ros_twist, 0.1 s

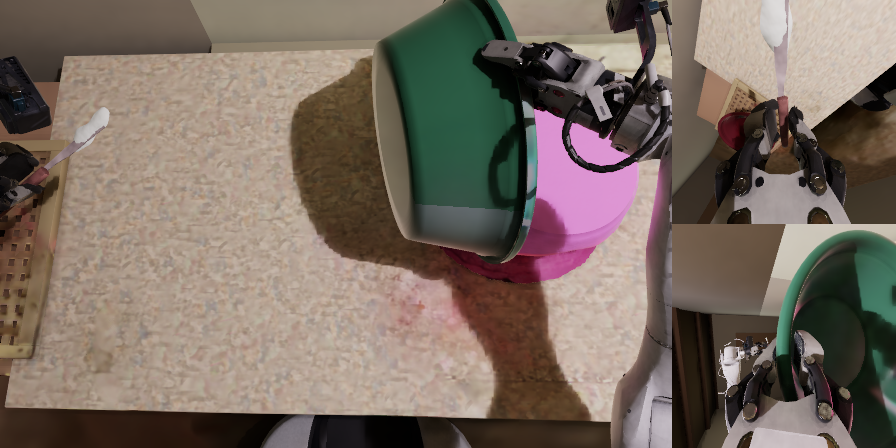R 615 -139 368, 59 78 -22, 4 -30 -95, 18. L 482 390 339, 21 -11 -97, -79 -60 -11, 13. Camera 298 -1 854, 25 6 -97, 1 -100 -6

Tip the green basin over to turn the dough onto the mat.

right_twist: {linear: {x: -0.006, y: 0.058, z: 0.001}, angular: {x: -0.17, y: -0.01, z: -0.01}}
right_gripper: {position: 0.000}
left_twist: {linear: {x: 0.000, y: 0.000, z: 0.000}, angular: {x: 0.00, y: 0.00, z: 0.00}}
left_gripper: {position: 0.000}
